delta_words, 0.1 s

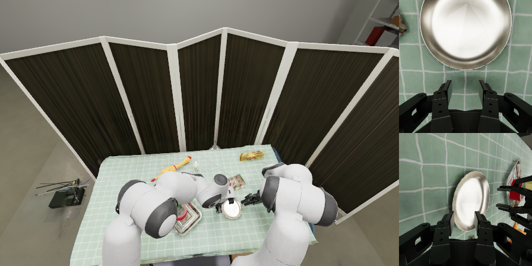R 280 1105 476, -75 66 -7, -66 -75 -7, 32. L 104 1116 456, 1 100 0, 10 0 -100, 40. Camera 1161, 0 71 70, 100 0 0

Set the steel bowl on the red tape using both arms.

R left 1 near 3 tipaway 0 open 1 L right 0 open 1
